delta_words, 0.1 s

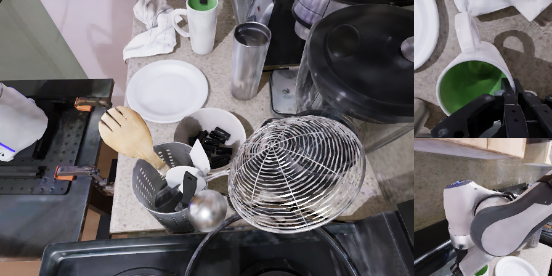R -10 409 660, -1 100 -6, 10 6 99, 6. Camera 546, 0 88 48, 100 1 0

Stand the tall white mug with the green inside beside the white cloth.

R right 2 down 4 near 2 tipaway 0 close 6
